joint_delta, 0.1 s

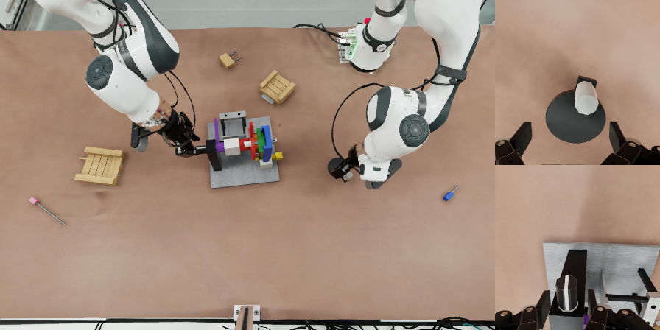R joints 29 12 5 -123 26 145 96, 491 -144 193, 4 34 -94, -99 -12 -8, 46. L joints -20 22 2 -122 -13 137 -48, 515 341 74, -13 -11 -99, 65 -76 0, 89. Camera 827 30 932, -34 -2 -94, 0 100 -2

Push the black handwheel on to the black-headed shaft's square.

R502518502510502507502501 L503529494513491513505499
